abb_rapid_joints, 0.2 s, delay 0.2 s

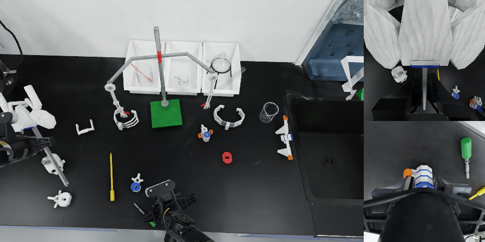R joints 54 111 -71 -25 32 50, 299 43 50, 44 22 -87, -43 90 0, 29. L joints 19 95 -90 -18 61 11, 410 380 240, 57 -9 -82, 15 -97 21, 5. Camera 170 -13 839, 47 2 -88, 4 -100 0
T_ROB_R: MoveAbsJ [54.5,110.7,-70.5,-25.4,32.2,49.7], vmax, fine, tool0;
T_ROB_R: g_MoveTo 28.8;
T_ROB_L: MoveAbsJ [19.1,95.1,-89.8,-18.1,61.4,10.8], vmax, fine, tool0;
T_ROB_L: g_MoveTo 5.3;

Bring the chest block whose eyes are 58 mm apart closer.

T_ROB_R: MoveAbsJ [54.5,110.7,-70.5,-25.4,32.2,49.8], vmax, fine, tool0;
T_ROB_R: g_MoveTo 51.4;
T_ROB_L: g_MoveTo 0.0;
